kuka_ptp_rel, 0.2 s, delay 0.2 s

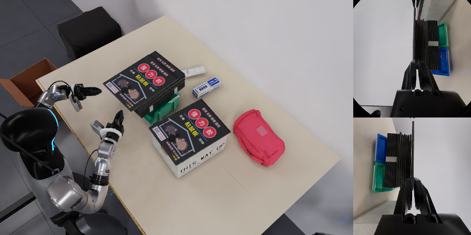R joints -26 1 29 -23 -82 -2 36, 303 85 168, 73 69 -2, 1 1 100, 3. L joints -6 39 37 0 28 -55 -27, 282 234 165, 86 -51 -1, -1 0 -100, 5. Camera 90 -581 1151, 32 45 -84, 82 -58 0

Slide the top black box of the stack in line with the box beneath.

R: PTP_REL {A1 -3.44, A2 -0.18, A3 -1.97, A4 4.76, A5 1.65, A6 -1.06, A7 -1.71}
R: GRIP(3.0)
L: PTP_REL {A1 -2.57, A2 -2.13, A3 -1.14, A4 -1.55, A5 3.89, A6 4.71, A7 -0.34}
L: GRIP(4.0)
